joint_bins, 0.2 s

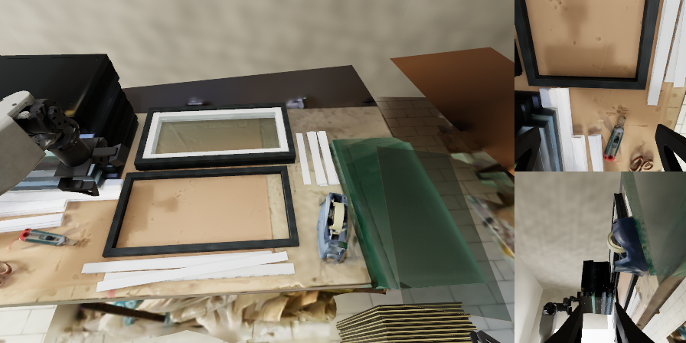R joints 53 -6 -36 105 -85 -52 46, 191 -426 153, 90 43 0, 0 -1 -100, 24. L joints 30 73 -36 -102 -15 25 84, 521 452 285, 6 0 -100, -100 -6 -6, 90. Torso joints -75. Base. Head 0 54. Camera 159 60 807, 59 -1 -81, 0 -100 1

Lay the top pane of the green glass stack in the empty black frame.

127 131 131 125 122 141 127 69 128 128 128 128 128 128 128 254 128 128 128 128 128 128
